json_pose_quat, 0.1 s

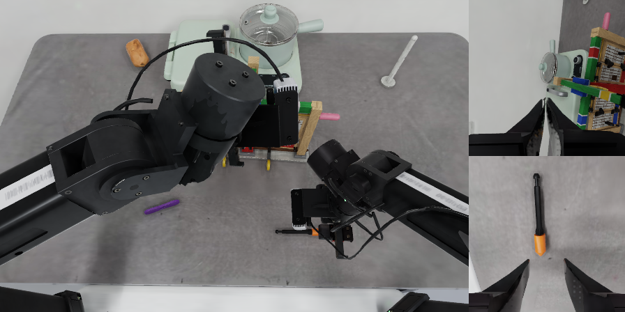R 201 -186 69, 5 1 -100, 100 -5 5, 37. L 303 -12 367, 85 -32 -41, -47 -12 -87, 0. Camera -2 -1 702, 49 1 -87, 1 -100 0
{"right": {"position": [0.201, -0.186, 0.069], "rotation": [0.015, 0.723, 0.690, 0.020], "gripper": 0.037}, "left": {"position": [0.303, -0.012, 0.367], "rotation": [0.242, -0.570, 0.618, -0.485], "gripper": 0.000}}

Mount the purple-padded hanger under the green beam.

{"right": {"position": [0.197, -0.187, 0.064], "rotation": [0.018, 0.714, 0.700, -0.007], "gripper": 0.038}, "left": {"position": [0.307, 0.053, 0.372], "rotation": [0.197, -0.633, 0.590, -0.460]}}
